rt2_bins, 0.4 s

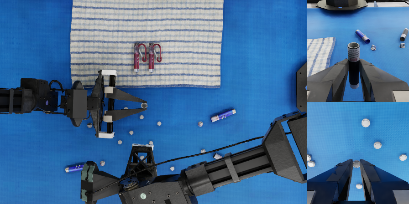R -189 3 36, 3 -4 -100, 100 -5 3, 7. L -31 5 68, -7 -100 -1, -100 7 0, 10. Camera -20 -14 860, 0 -1 -100, -2 -100 1

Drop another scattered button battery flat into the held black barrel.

0 184 127 168 129 128 127 236 128 128 128 128 128 128 255
